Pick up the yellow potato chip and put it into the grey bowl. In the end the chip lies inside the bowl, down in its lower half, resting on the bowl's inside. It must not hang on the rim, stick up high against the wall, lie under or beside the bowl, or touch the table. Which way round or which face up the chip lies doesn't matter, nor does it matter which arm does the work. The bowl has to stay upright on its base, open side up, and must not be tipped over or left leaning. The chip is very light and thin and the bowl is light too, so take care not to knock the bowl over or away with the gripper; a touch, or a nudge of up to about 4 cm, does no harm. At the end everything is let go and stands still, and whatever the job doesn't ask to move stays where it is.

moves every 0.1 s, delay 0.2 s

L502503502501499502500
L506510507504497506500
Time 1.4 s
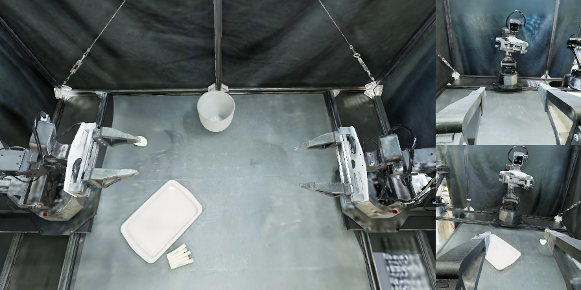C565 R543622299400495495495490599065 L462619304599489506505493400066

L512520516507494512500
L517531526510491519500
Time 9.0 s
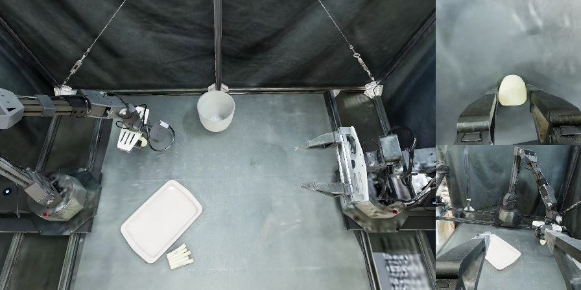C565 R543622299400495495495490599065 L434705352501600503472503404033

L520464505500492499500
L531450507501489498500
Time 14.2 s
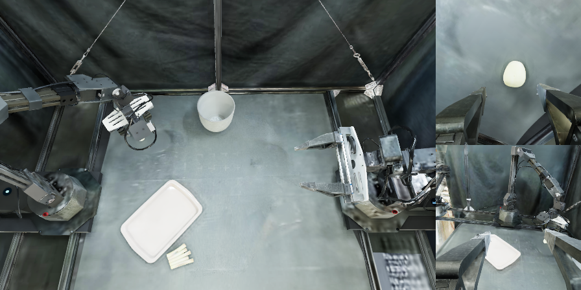C565 R543622299400495495495490599065 L434693358503600501421503439065

L495503498
L495504497
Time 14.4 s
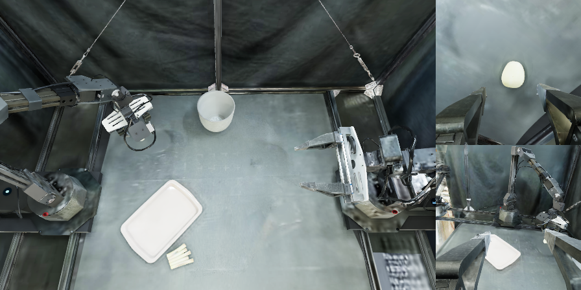C565 R543622299400495495495490599065 L433694358503600501421503439065

L496505497
L496506497
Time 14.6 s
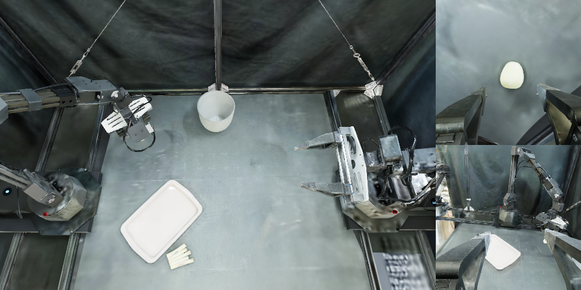C565 R543622299400495495495490599065 L432695358503600501421503439065

L496505497
L496506497
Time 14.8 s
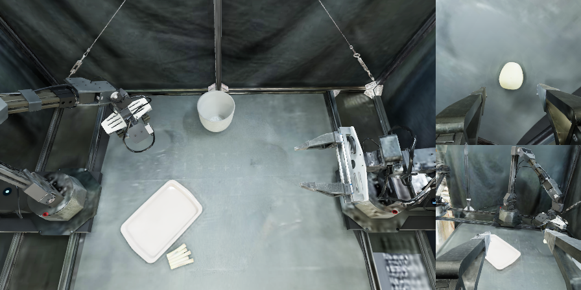C565 R543622299400495495495490599065 L432696358503600502421504439065

L496508497
L497507497
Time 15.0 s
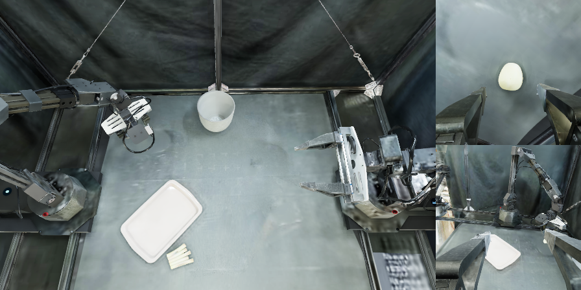C565 R543622299400495495495490599065 L432697358503600502421504439065

L497507497
L497508498
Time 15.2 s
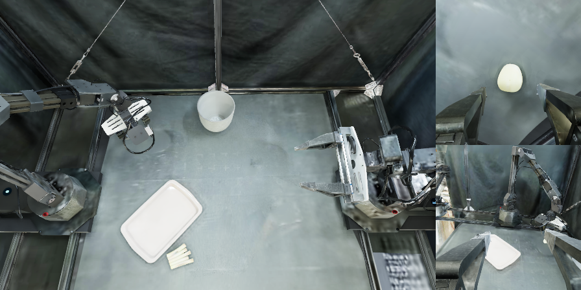C565 R543622299400495495495490599065 L432698358503600502421504439065

L498507498
L498507498
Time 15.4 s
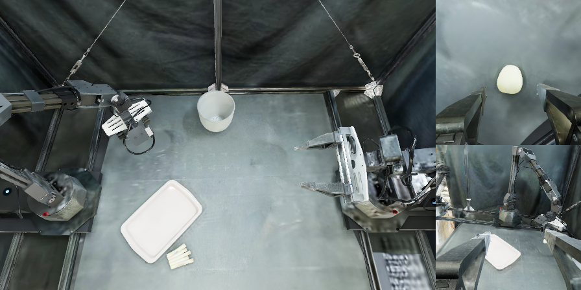C565 R543622299400495495495490599065 L432699358503600502421504439065

L498508497
L498507497
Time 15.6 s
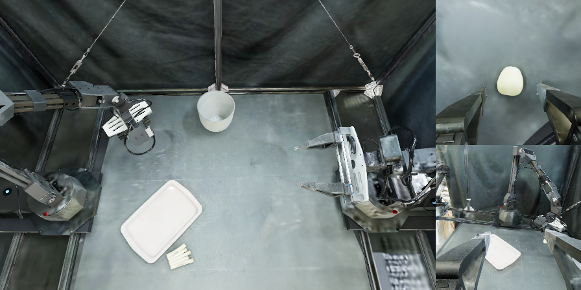C565 R543622299400495495495490599065 L432700358503600502421504439065

L498507497
L497508497
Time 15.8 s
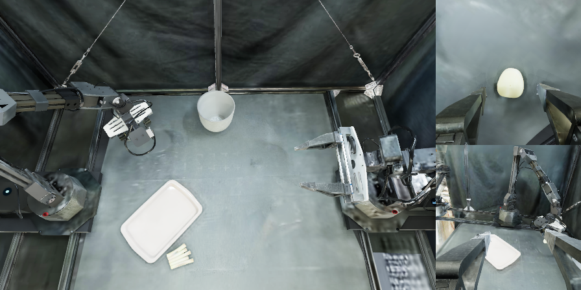C565 R543622299400495495495490599065 L432701358503600502421504439065

L498507497
L498507497
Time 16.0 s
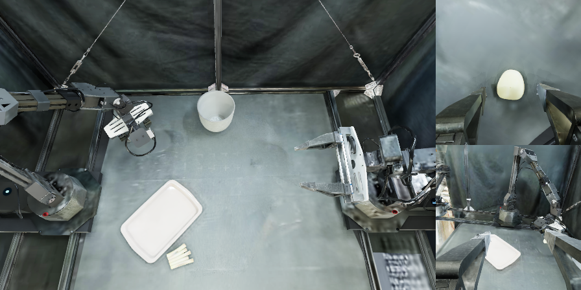C565 R543622299400495495495490599065 L432703358503600502421504439065

L498508498
L498507498
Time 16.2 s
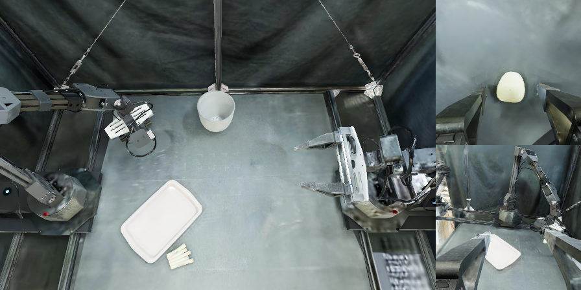C565 R543622299400495495495490599065 L432704358504600502421504439065

L500500500
L500500500
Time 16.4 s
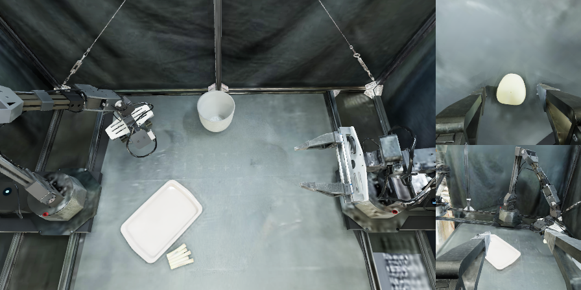C565 R543622299400495495495490599065 L432705358504600502421504439065

L499500499
L499499499
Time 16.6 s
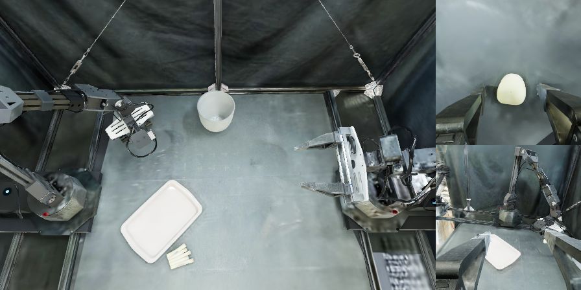C565 R543622299400495495495490599065 L432705358503600502421504439065

L499498499
L500497499
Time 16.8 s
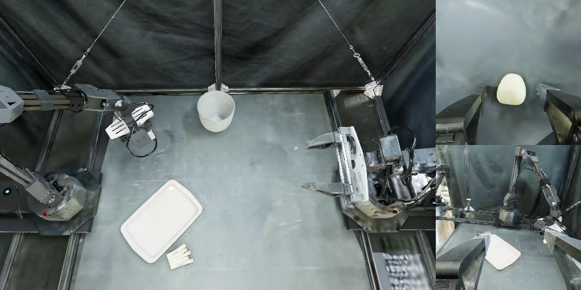C565 R543622299400495495495490599065 L432705358503600502421504439065

L501496500
L500497499
L501497500
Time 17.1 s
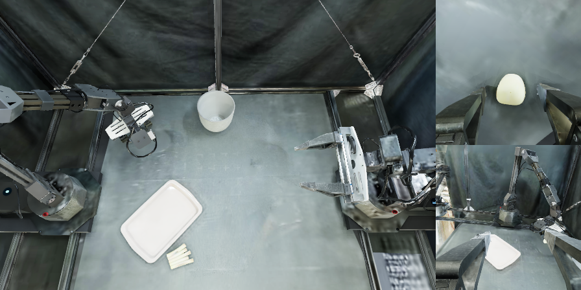C565 R543622299400495495495490599065 L432705358503600501421503439065

L501497500
L502497501501500499494
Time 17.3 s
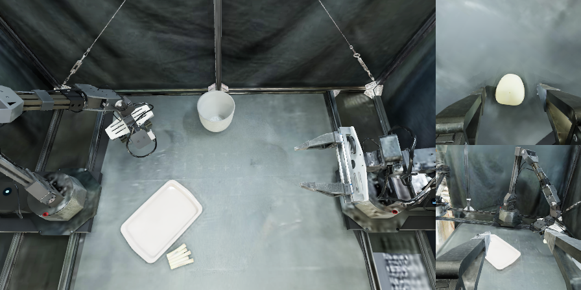C565 R543622299400495495495490599065 L432705358503600501421503439065

L503496502501500499494
L504499502501500499488
L503502501501500499488
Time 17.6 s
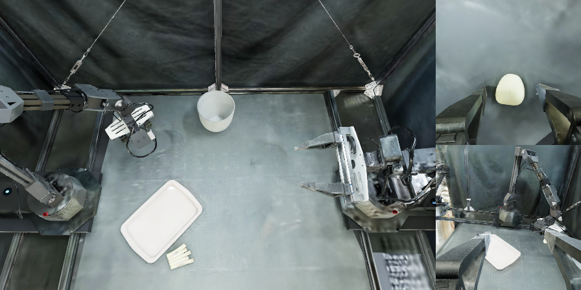C565 R543622299400495495495490599065 L432705358503600501421503439060

L503502501501500500488
L502502501500500499488
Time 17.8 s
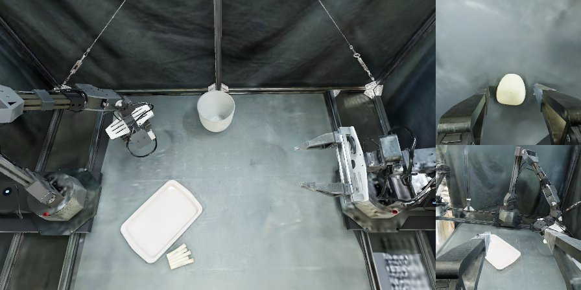C565 R543622299400495495495490599065 L432705358503600501421503439051

L502501501500500499488
L502501500500499499488
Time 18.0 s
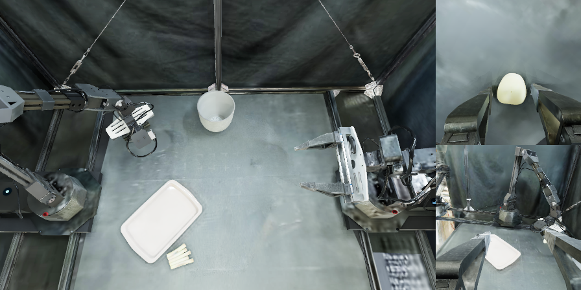C565 R543622299400495495495490599065 L432705358503600502421503439044

L503500500500499499488
L502499499500499499488
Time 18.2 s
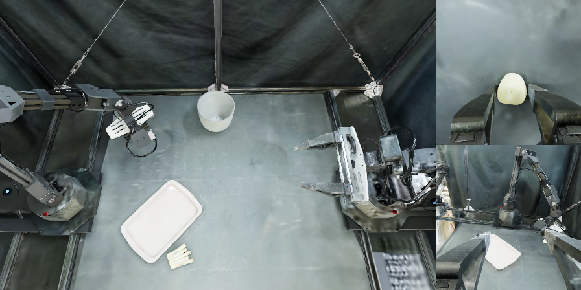C565 R543622299400495495495490599065 L432705358503600502420503440036

L502499499500499499488
L501499500500499499494
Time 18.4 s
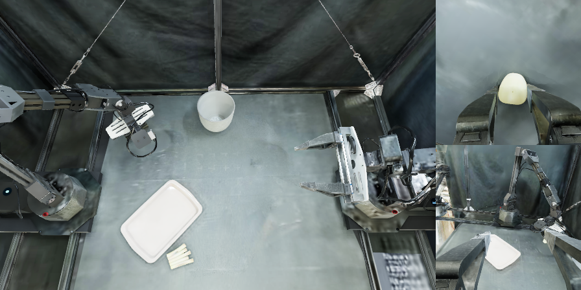C565 R543622299400495495495490599065 L432705358503600502420503440033

L502500499500499499494
L502499499500499499494
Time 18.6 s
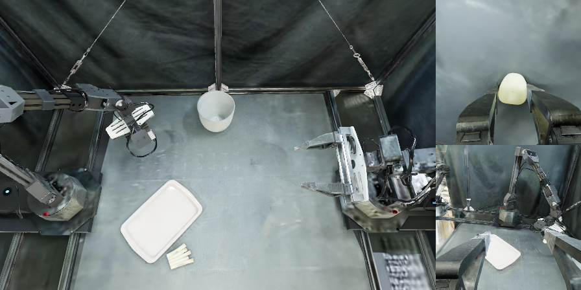C565 R543622299400495495495490599065 L432705358503600502420503440033

L502499499500499499504
hold
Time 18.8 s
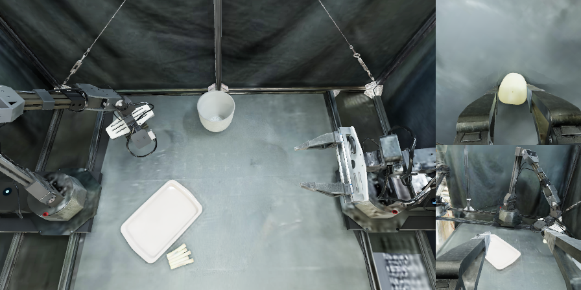C565 R543622299400495495495490599065 L432705358503600502420503440033

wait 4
L502499499
hold
hold
L504492500500495500500
L507485500500492500500
L517470502500485499500
L526458503501481499500
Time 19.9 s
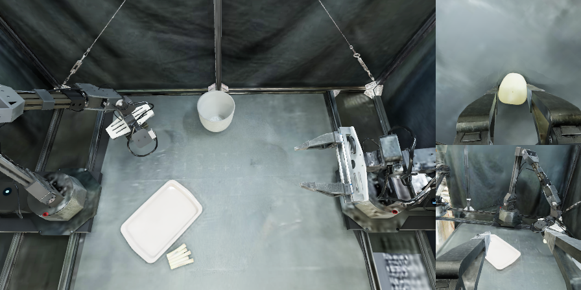C565 R543622299400495495495490599065 L432704359502600501424502435033

L535451504501479498500
L539450504501479498500
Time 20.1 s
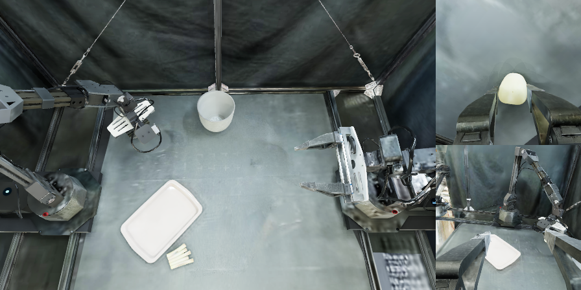C565 R543622299400495495495490599065 L435698360501600501432502426033

L543452505501479498500
L547453505501479498500
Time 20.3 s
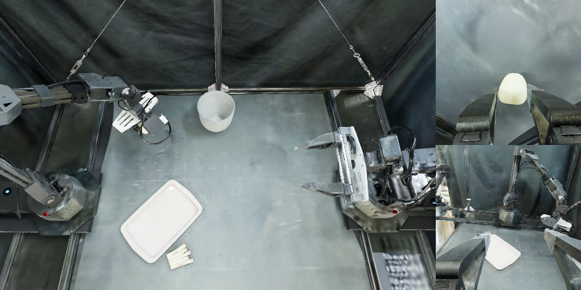C565 R543622299400495495495490599065 L441691361501600501443502418033

L551458505501479499500
L553460504500479499500
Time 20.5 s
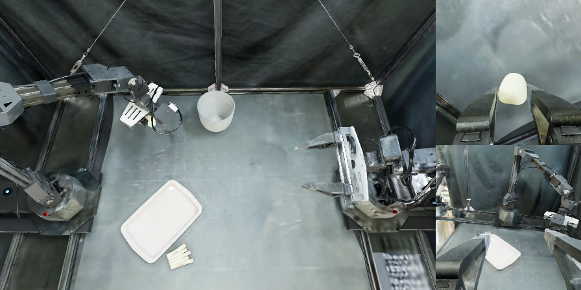C565 R543622299400495495495490599065 L448683363501600502455503411033

L549466504500481499500
L545471504501483499500
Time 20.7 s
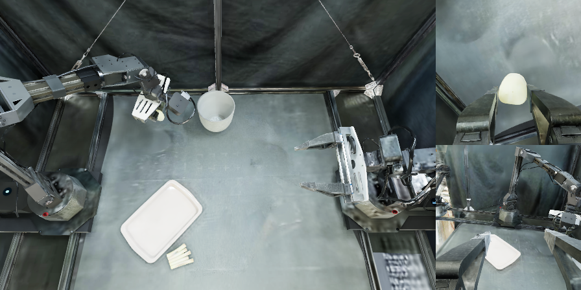C565 R543622299400495495495490599065 L457677365501600503468503405033

L540474503501485498500
L541476503501486498500
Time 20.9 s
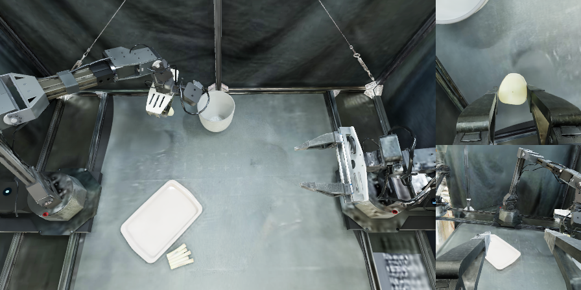C565 R543622299400495495495490599065 L464673366499600502480502402033

L543476503501485498500
L540478502501486498500
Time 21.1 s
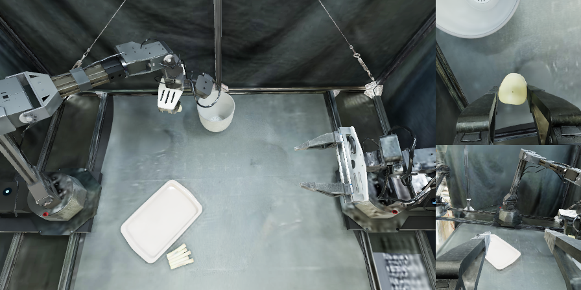C565 R543622299400495495495490599065 L471670368499600503489502401033

L540479502501486498500
L540481501501486498500
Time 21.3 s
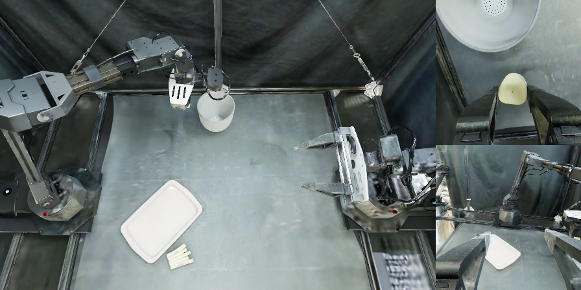C565 R543622299400495495495490599065 L477668369498600502499502400033

L536483501501487498500
L525484499501492497500
